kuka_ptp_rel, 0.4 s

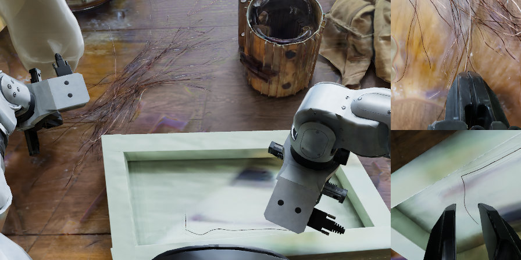R joints -108 -58 103 -10 21 -11 66, 227 -82 94, -16 5 -99, 41 91 -1, 21. L joints -85 60 -110 57 -48 -5 -53, 376 278 38, 30 -15 -94, -92 -31 -25, 0. Camera -3 -1 712, 47 8 -88, 4 -100 -6

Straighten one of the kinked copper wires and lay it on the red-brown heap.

R: PTP_REL {A1 0.39, A2 0.04, A3 0.28, A4 -0.26, A5 -1.36, A6 -1.59, A7 -0.25}
R: GRIP(22.0)
L: PTP_REL {A1 1.76, A2 -1.38, A3 0.24, A4 2.27, A5 -0.33, A6 -1.23, A7 0.34}
